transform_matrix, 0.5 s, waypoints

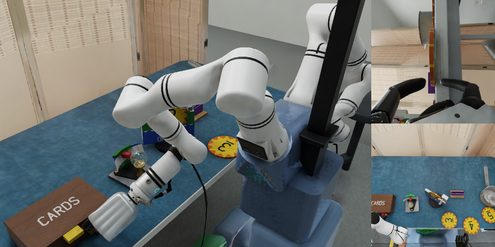R 149 -274 1, 88 -48 5, 6 0 -100, 24, tips 2 94 119, -11 118 154, -18 81 95, -35 85 84, -51 84 72. L 306 393 49, 75 4 -66, -4 100 2, 28, tips 1 91 124, 20 116 157, 26 76 99, 42 76 86, 54 81 69. Camera -267 719 762, 53 -65 -55, -77 -63 0
right matrix: -0.477 0.058 0.877 0.149 -0.878 0.005 -0.478 -0.274 -0.032 -0.998 0.048 0.001; gripper: 0.024; thumb: 0.002 0.094 0.119; index: -0.011 0.118 0.154; middle: -0.018 0.081 0.095; ring: -0.035 0.085 0.084; little: -0.051 0.084 0.072
left matrix: -0.657 -0.035 0.753 0.306 -0.008 0.999 0.039 0.393 -0.754 0.019 -0.657 0.049; gripper: 0.028; thumb: 0.001 0.091 0.124; index: 0.020 0.116 0.157; middle: 0.026 0.076 0.099; ring: 0.042 0.076 0.086; little: 0.054 0.081 0.069

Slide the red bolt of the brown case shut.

right matrix: -0.051 0.215 0.975 0.138 -0.987 -0.157 -0.017 -0.235 0.149 -0.964 0.220 0.026; gripper: 0.044; thumb: 0.001 0.092 0.124; index: -0.011 0.124 0.156
left matrix: -0.657 -0.036 0.753 0.299 -0.011 0.999 0.038 0.392 -0.754 0.017 -0.657 0.054; gripper: 0.034; thumb: 0.001 0.091 0.123
